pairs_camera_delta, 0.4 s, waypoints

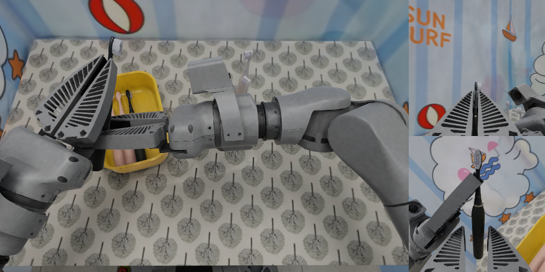R -162 -7 389, -100 6 5, 2 -41 91, 50. L -135 -91 343, 42 -86 29, 90 38 -19, 7. Base. Camera 580, 1 -40 -91

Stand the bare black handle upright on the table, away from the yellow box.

R: position x=-6 y=-1 z=+0 rotation rx=-0.1 ry=+0.1 rz=-0.1 grip=-13 | L: rotation rx=+0.0 ry=+0.1 rz=+0.0 grip=-7 | base forward=+0 left=+0 turn_left=+0.0
